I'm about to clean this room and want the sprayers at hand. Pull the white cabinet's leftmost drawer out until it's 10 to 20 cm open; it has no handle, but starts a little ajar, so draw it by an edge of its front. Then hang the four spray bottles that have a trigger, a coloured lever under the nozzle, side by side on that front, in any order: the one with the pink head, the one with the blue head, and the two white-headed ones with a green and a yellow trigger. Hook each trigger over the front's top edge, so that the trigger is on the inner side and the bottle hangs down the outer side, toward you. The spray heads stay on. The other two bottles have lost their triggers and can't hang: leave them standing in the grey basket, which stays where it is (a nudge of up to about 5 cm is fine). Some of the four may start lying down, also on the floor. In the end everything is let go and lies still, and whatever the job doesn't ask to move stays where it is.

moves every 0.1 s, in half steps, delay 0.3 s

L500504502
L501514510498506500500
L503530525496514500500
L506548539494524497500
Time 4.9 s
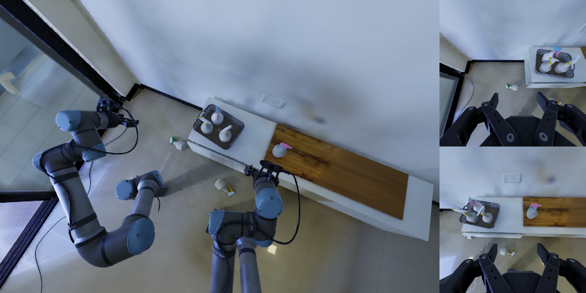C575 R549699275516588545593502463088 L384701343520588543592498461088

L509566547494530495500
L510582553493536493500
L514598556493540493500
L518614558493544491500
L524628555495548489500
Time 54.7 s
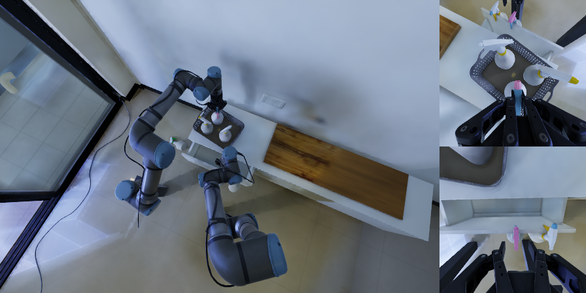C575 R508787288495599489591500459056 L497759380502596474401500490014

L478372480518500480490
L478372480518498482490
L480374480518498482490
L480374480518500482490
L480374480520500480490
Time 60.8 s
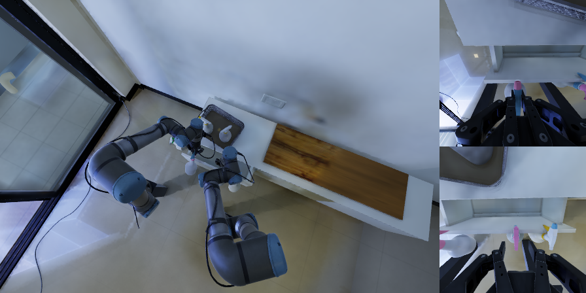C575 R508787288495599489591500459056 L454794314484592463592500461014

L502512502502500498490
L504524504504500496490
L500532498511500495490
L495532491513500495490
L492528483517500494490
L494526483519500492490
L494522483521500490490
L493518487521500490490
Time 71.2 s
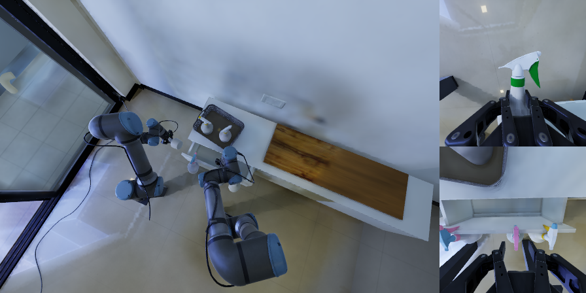C575 R508787288495599489591500459056 L393850354513598486550505586036

L471382380503542563490
L465386400508540557490
L464398422511536549490
L472418447510528535490
L481448468508518523490
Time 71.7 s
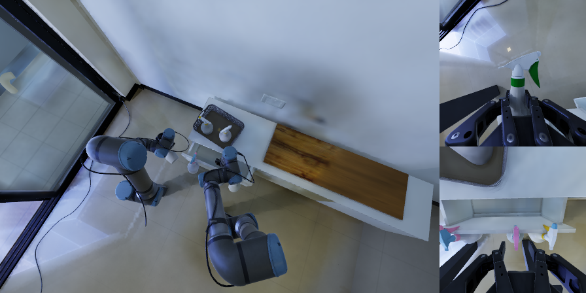C575 R508787288495599489591500459056 L390826325461591486563538568036

L491476487503508510490
L496494496
hold
hold
hold
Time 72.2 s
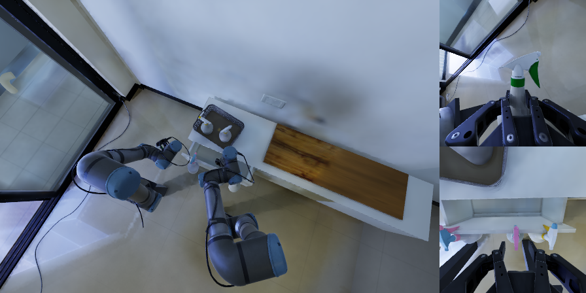C575 R508787288495599489591500459056 L385812315441580499564548559036

L504498498500502500490
L519494496502510500490
L539488492504520502490
L562480487506532505490
L579472476507542507490
L594466466509550509490
L605462455511556509490
L613460442513560507490
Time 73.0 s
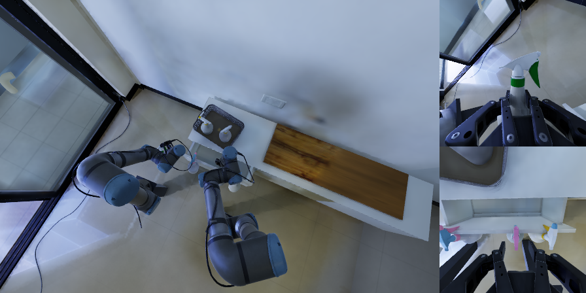C575 R508787288495599489591500459056 L393810313440579509571548551036

L616456428513564505490
L614454414514564503490
L607452403514564503490
L598452394516562502490
L587454389516560502490
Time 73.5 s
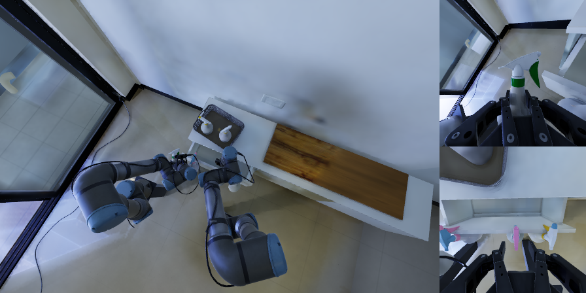C575 R508787288495599489591500459056 L417801301447573543584550519036

L572456391514556500490
L557462398510548499490
L544468412508540497490
L532476431506530497490
L517484458504520498490
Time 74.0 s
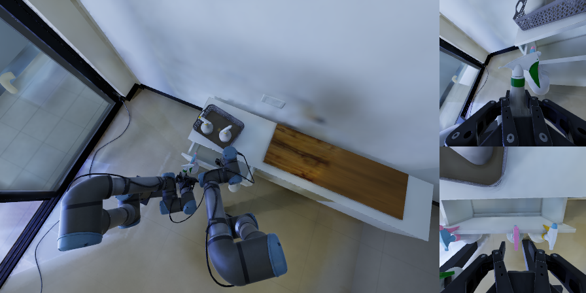C575 R508787288495599489591500459056 L436791277473566570585551485036

L508492481502508500490
L502496496
hold
hold
hold
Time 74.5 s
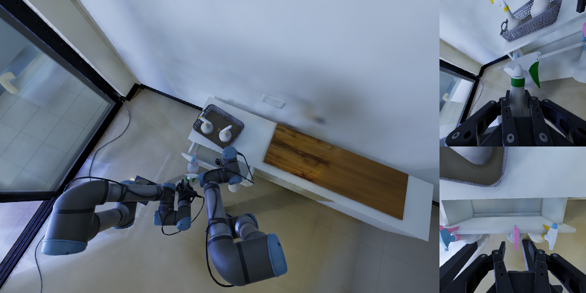C575 R508787288495599489591500459056 L442787266487564576581551471036

R498498500498502500500
R488496499496508502500
R472494499490516503500
R452490497485524504500
R438486497479532504500
R426482494476538501500
R418478491470542501500
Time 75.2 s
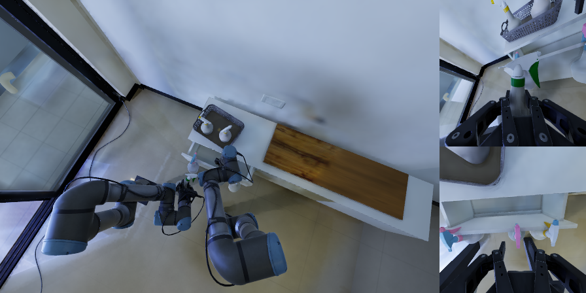C575 R506786287493599486588500453056 L442787266487564576581551472036

R413472489466546498500
R409468486462548496500
R407464486461550492500
R407462484461548488500
R411460482461548486500
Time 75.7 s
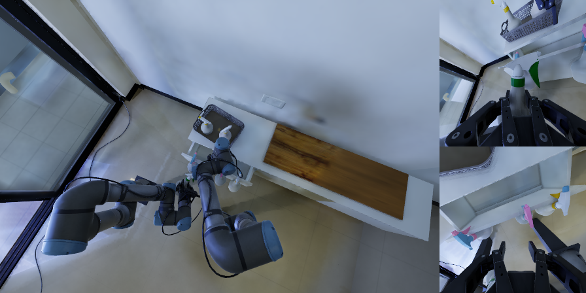C575 R489781286485594468569487429056 L442787266487564576581551472036

R417460483462544484500
R423462484464540484500
R433466485470534483500
R443472486473528485500
R457478489481520488500
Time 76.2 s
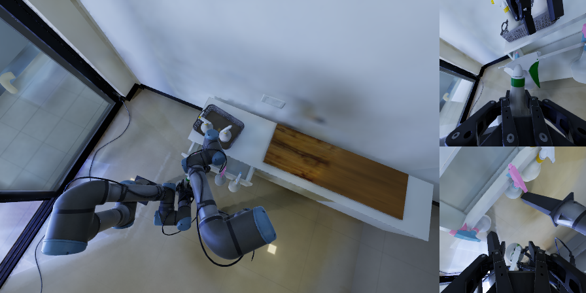C575 R470772282478583448537458417056 L442787266487564576581551472036

R472486495487512493500
R486494497494504497500
R494498499
hold
hold
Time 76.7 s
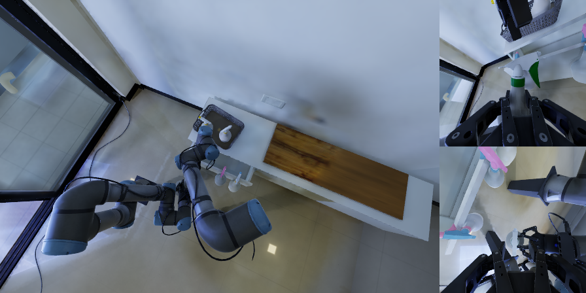C575 R460767280475576439517442420056 L442787266487564576581551472036

hold
R494508495498502500500
R489516491494504499500
R487524489492504499500
R487524489492504499500
R490524485
R492522483
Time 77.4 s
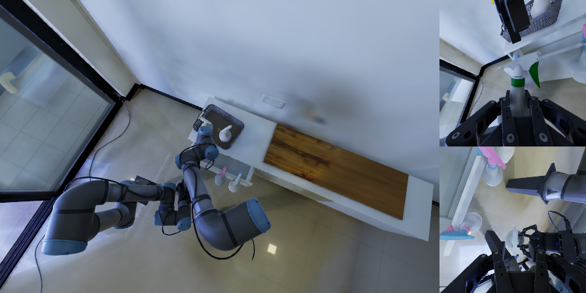C575 R459768279474574438516440422056 L442787266487564576581551472036

R492522481
R492520481
R492520481
R492518481
R494516483
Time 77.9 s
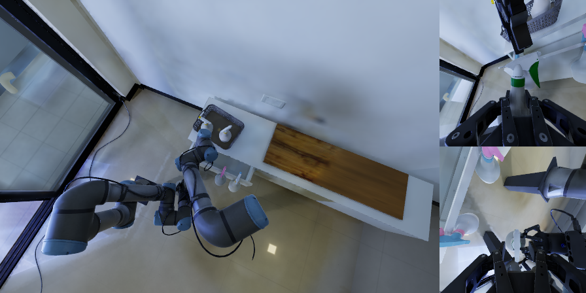C575 R457773276473572436515438423056 L442787266487564576581551472036

R494514485
R497508492500500500460
R498502496500500500460
R500500498500500500460
R500500498500500500460
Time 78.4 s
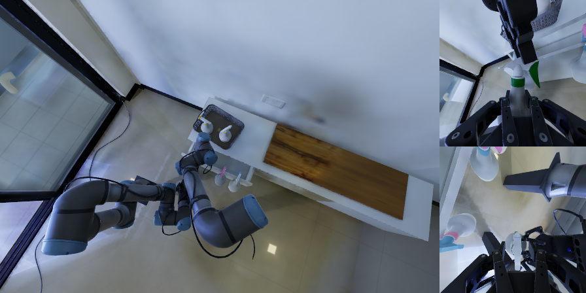C575 R455777273473572436515438423056 L442787266487564576581551472036

R500500498500500500474
R500500498500500500485
R500498498500500500485
R500500500500500500485
R500500500
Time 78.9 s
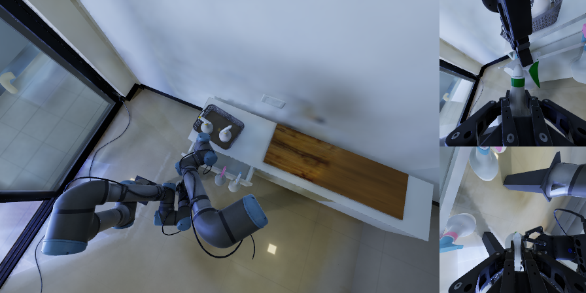C575 R455777272473572436515438423015 L442787266487564576581551472036

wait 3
L500500500500500498524
L500500498500500498525
L501496494500500500525
L501492488500500500518
L504484482500500500506
L504482478
L505478476
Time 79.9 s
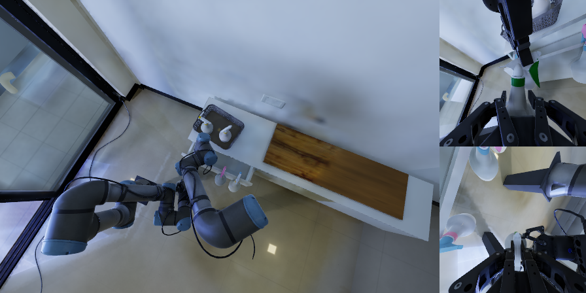C575 R455777272473572436515438423015 L442786265487564576581551472057

L505480474
R503486510 L506466466
R508472521 L507454458
R519442544 L510436449
R528424559 L510432445
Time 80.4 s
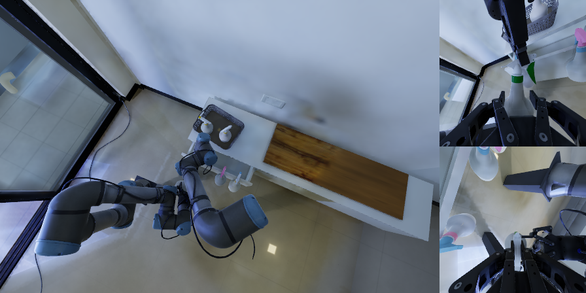C575 R455777272473572436515438423015 L443782260487564576581551472060

R521442547 L508454463
R512476521 L502482482
R504502500
R504502502
R504502500
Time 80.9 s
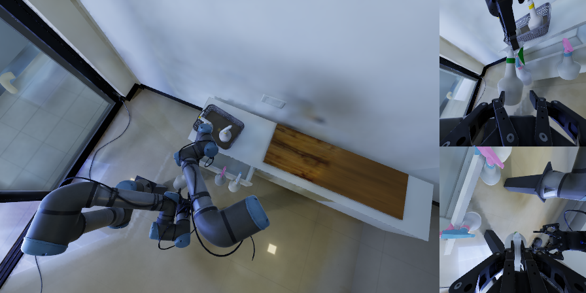C575 R458765281473572436515438423015 L444770251487564576581551472060

R504500500
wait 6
R502504502502498500490
R507512507506492505490
R514526516515482512490
R524538523522472517490
R531550528528464519490
R537556532532456522490
R540562537536450524490
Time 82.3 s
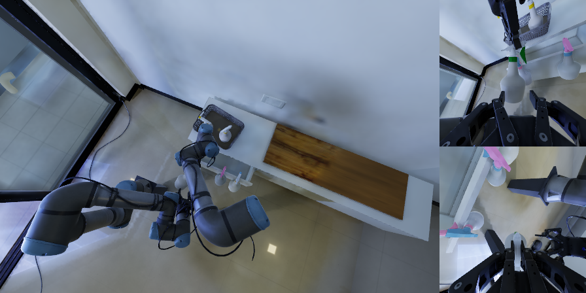C575 R460768283474575439523443421015 L444771250487564576581551472060

R544562541538446524490
R546562541536444522490
R546558541536444518490
R544554539534446516490
R542548537531450513490
